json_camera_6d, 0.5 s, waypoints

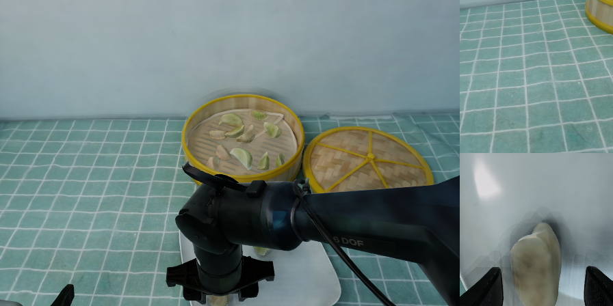R -13 212 493, 2 69 72, 100 -4 1, 50. L -255 171 402, 8 -39 92, 99 12 -3, 99. Camera 538, -3 -69 -72
{"right": {"position": [-0.013, 0.212, 0.493], "rotation": [-0.038, -0.721, 0.692, 0.999, -0.042, 0.010], "gripper": 0.050}, "left": {"position": [-0.255, 0.171, 0.402], "rotation": [0.100, -0.913, -0.396, 0.992, 0.124, -0.033], "gripper": 0.099}}

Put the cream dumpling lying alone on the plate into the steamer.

{"right": {"position": [-0.012, 0.216, 0.497], "rotation": [-0.036, -0.720, 0.693, 0.999, -0.048, 0.002], "gripper": 0.032}, "left": {"position": [-0.255, 0.171, 0.402], "rotation": [0.100, -0.913, -0.397, 0.992, 0.123, -0.034], "gripper": 0.099}}
